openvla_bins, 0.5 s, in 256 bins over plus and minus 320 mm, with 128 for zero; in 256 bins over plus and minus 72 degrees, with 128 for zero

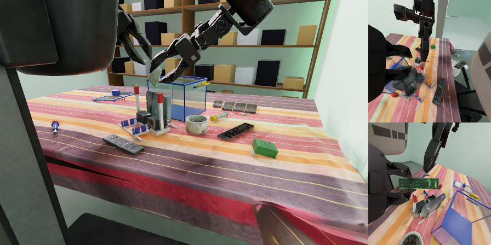R -94 -161 651, -77 48 41, 64 62 45, 39. L -135 -225 679, 56 82 10, -78 48 40, 27. Camera 321, 0 -93 -38

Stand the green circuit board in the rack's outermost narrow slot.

128 128 128 128 128 128 0 129 129 128 128 128 128 71
